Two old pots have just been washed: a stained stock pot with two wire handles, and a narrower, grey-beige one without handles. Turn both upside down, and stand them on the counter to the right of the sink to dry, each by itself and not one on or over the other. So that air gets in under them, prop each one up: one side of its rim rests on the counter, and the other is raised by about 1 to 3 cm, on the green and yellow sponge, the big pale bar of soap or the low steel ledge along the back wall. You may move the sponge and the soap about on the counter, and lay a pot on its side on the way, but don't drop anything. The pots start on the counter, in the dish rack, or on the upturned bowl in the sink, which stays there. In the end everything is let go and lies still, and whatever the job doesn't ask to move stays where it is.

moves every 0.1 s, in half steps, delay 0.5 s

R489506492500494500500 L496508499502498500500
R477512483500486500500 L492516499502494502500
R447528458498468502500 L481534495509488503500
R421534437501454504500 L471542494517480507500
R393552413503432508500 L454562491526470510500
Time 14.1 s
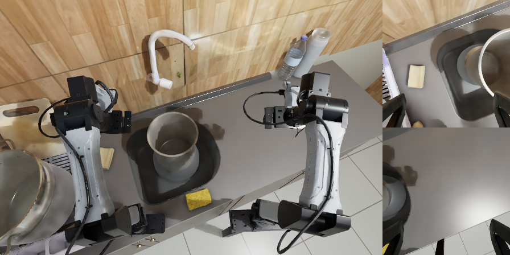C560 R578650344499588547600500501098 L440648338498589546600500502098

R379564401505420509500 L441574499532462513500
R376580404506408511500 L430590505537456515500
R375588412508400513500 L423596514541452516500
R378594420509394517500 L420596518545452517500
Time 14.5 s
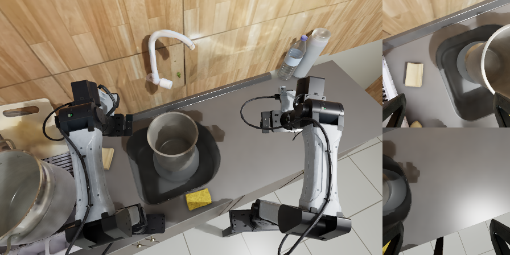C560 R574654340496590544600500509098 L439655336498590544600500504098

R378596420511390521500 L416590521547452519500
R383592423514390524500 L416580521549452519500
R385588425517388530500 L418570521552454520500
R386584433517390534500 L426548520550460521500
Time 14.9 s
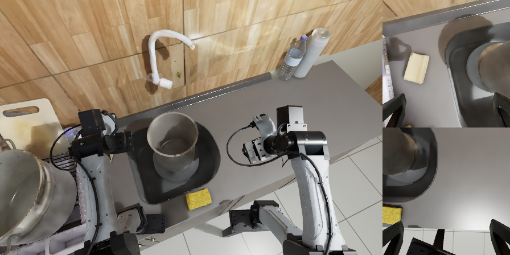C560 R557667324476589538588503547098 L433674331487587548598503520098

R383582439518390538500 L434528518547464519500
R393570448518400540500 L445496521541472518500
R404560454516412540500 L455484521535478517500
R426534467516434536500 L467474519526486512500
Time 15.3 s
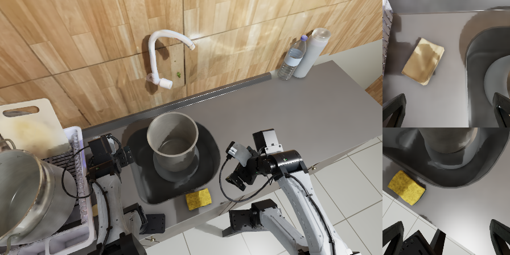C560 R540686309454587518550509586098 L425699327472581552591504542098

R443516474513452532500 L474474516520490509500
R463496483510470527500 L479474511515492506500
R478494487503482518500 L485480508511494504500
R488492486498490512500 L489486506509494503500
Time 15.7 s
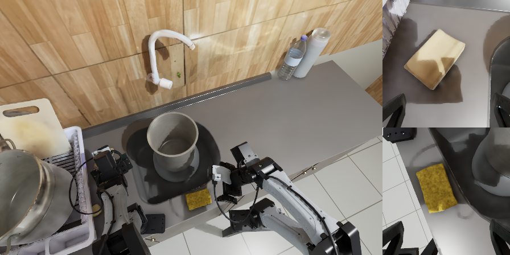C560 R526703298441580491498510599098 L418711326459572557583503556098

R491494483495492509500 L488488504507494503500
R495496481493494505500 L490490504507494503500
R497496480491494505500 L494494501
R499498482492496503500 L496498501
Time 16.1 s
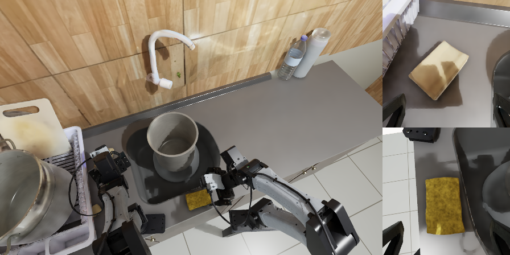C560 R518708296436574482475501597098 L416709327456566560581501558098

R500498486494498501500
R502500490
R501500496
hold
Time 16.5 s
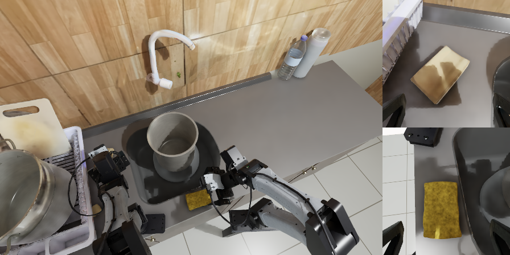C560 R517707296434573482472499596098 L415708328453564561580501560098

hold
hold
hold
R494508501 L499506504
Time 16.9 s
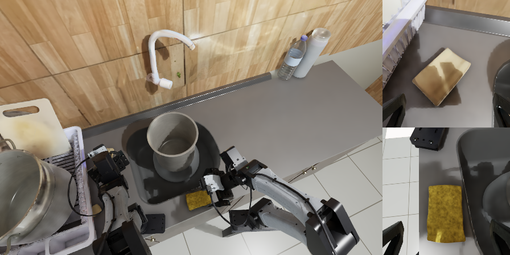C560 R517707294433571479471500596098 L414707328452563562579500561098

R488518500 L493510509500500502500
R477542497500502500492 L484520517505498505500
R465558499500504500492 L475526524509496509500
R464566506502506500494 L468526529514494512500
R462560516509508503500 L463516534519494515500
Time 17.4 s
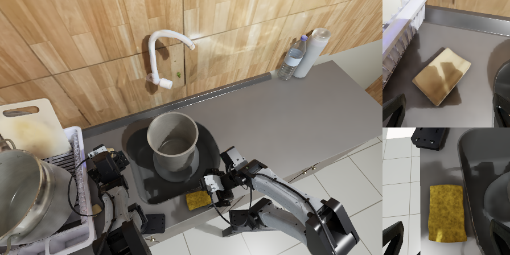C560 R517707294433571479471501596098 L414707328452563561579500561098

R466548528513510504500 L462502532525494518500
R470538529515508506500 L464494530527494520500
R480526527512508502500 L467490523530492522500
R493524519508508499500 L471486519528492522500
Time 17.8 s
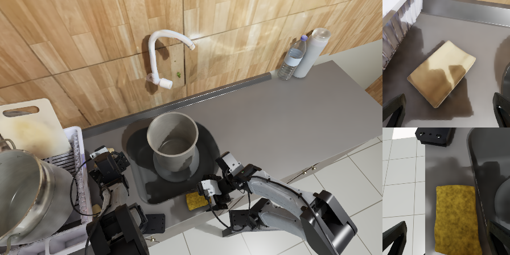C560 R515714289435571473468506595091 L413715329452565559579502562098

R500520514505508495500 L474480512527492520500
R504518512505508493500 L480486501523492519500
R502512512505506495500 L482488499517494516500
R500508514506506497500 L486488500512496512500
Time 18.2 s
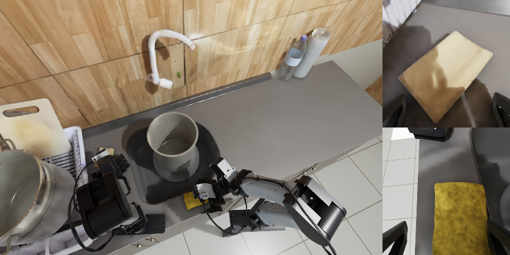C560 R510721290433569475468504595089 L410723330448562559576502564098

R500506510506504497500 L481490509507498507500
R499504506 L477492520505498505500
R501502504 L474494526
L474496530
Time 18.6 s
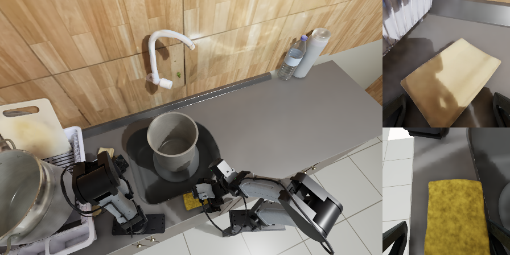C560 R510723290432570476470503595089 L408724331442551564574501567098

L487500522
L500504516
L521506517
L534508521
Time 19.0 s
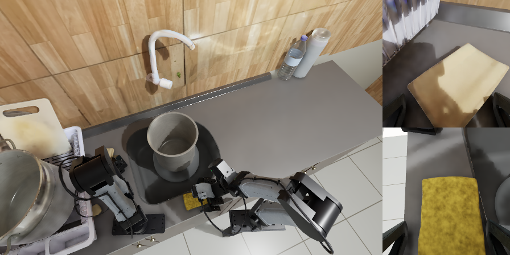C560 R510723292433571479472501596089 L405723332439547564572500569098

L546508525
L548510521495500497500
L547508517
L545504513
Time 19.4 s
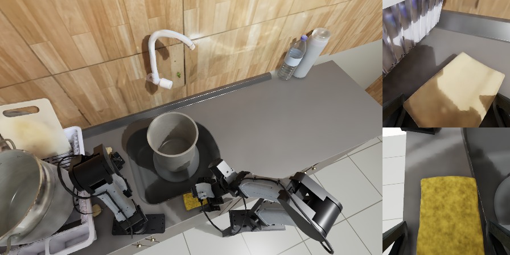C560 R510724292433571480472501596089 L403722334438545564572500570098

L525498516
L507498517500494500500
L481498521500494502494
L469500523500496502494
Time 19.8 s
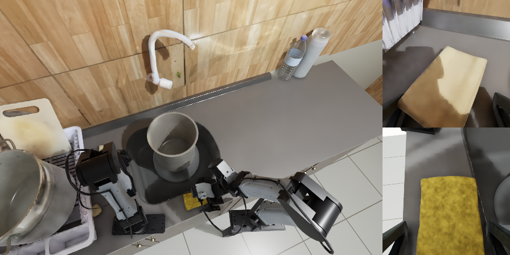C560 R510724292433571480472501596089 L410723338440546566574501567098

L470504513498498500482
L476508504496502499485
L490508502496506499486
L496508503496508501493
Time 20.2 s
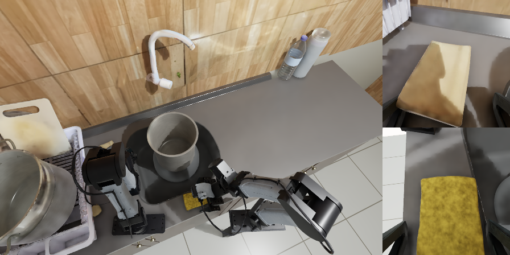C560 R510724292433571480472501596089 L415723340440546565574501567097

R500500498498500500460 L501506506496508501460
R500500498498500500460 L503506506496506501460
R498500498500500500460 L503506504496506501460
R498500500500498500472 L503506504496506501460
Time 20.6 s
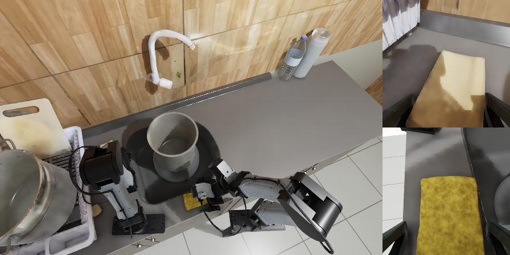C560 R510724292433571480472501596089 L410722341437545563571500571077

R500500500500500500472 L503506506496506501460
R498500500500500500472 L503506504496504501490
L503504504
L503506504
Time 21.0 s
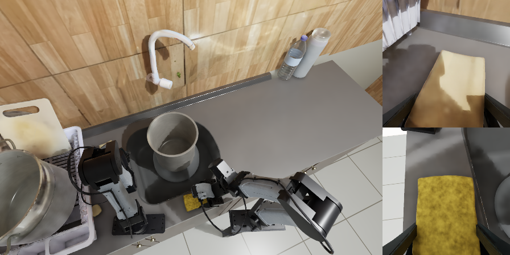C560 R510724292433572480472501596058 L409722341438545564571499570071

R498492502 L507498505
R498484502 L511490506
R498464502 L521472507
R497446505 L530454508
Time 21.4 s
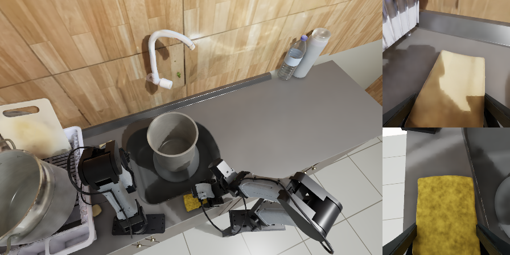C560 R510724292433572480472501596058 L409722341438545564572500569071

R495444505 L527448506
R496452503 L514452502504492501490
R502474498 L501474496502490500490
R502486498 L495486495502490500490
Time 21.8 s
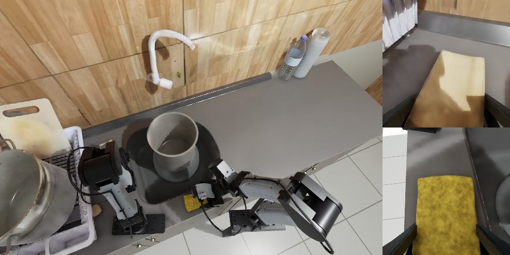C560 R511723291434572479472502596058 L410722342439546564573501568071

R498488502 L492482499506490499490
R495486505 L491474505512490500490
R491484507 L491468509514490502490
R491484509 L490464512517490503490
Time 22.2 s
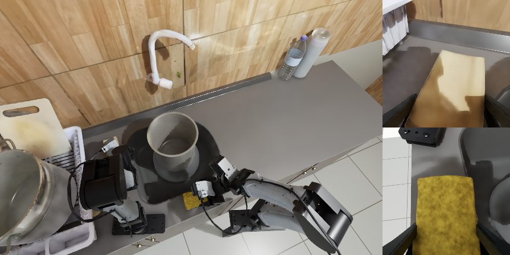C560 R510717292433571480472501596058 L415716343441547566576503565071

R491486509 L492466511515492504490
R495490505 L493476509510496502490
R498496502 L497486505506498501490
L499492504
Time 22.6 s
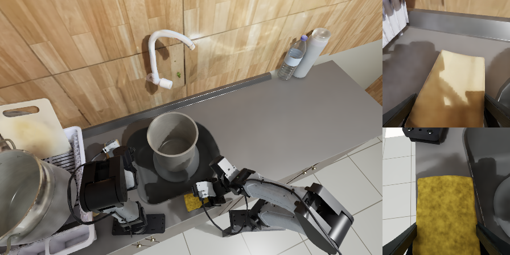C560 R511717291435572478472504596058 L415719342441551563575505566071

L501494504
L501496504
hold
hold
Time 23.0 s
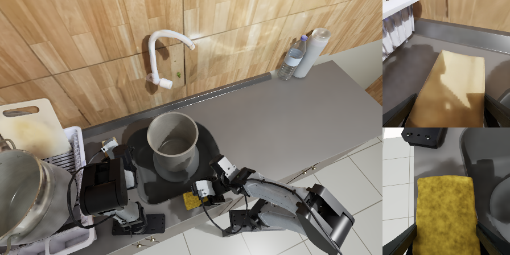C560 R510715292433572479472502596058 L414715343439547563573502569071

hold
hold
R508494511500508500490 L507492505500504500490
R517490520500518498490 L514482510500506500490
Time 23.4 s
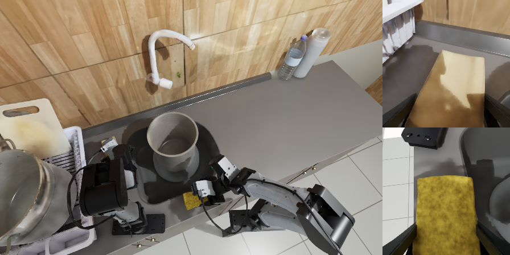C560 R510715292433572480472501596058 L414714343438546564572502569071

R543478542499540496490 L533458517500514500490
R566472559499560492490 L549444519496518499490
R591476579496582486490 L568430506492524499490
R609486586491596483490 L577428490486528498490
R615498604485604482490 L583436461477530497490
R615502618486606486490 L584448442471532498490
R622502633488606490490 L596466441468538501490
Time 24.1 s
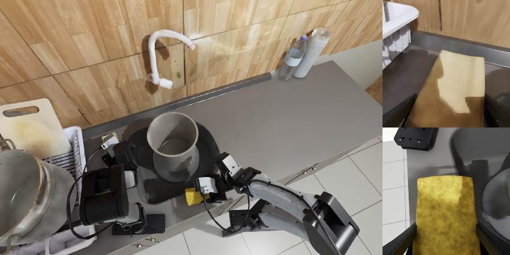C560 R513711296430571489483499599058 L417707346441542569575499566071

R631502640493606491490 L607480445464544502490
R649498639499608494490 L631492468464554506490
R663490637505608495490 L645490484467560507490
R676480629509604495490 L665484491473566508490
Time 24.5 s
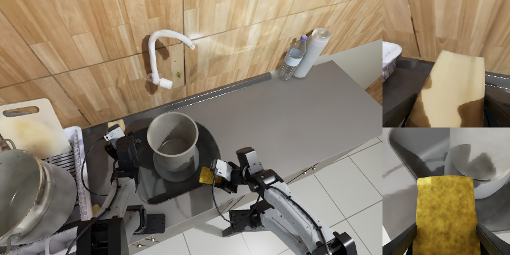C560 R528706312435573523532498595058 L430686348452534581584494553071

R681470622511598494490 L673474491479568509490
R677458622513586494490 L676472489483566509490
R671450623513576494490 L674474487487564508490
R662448629513562494490 L666484501489554510490
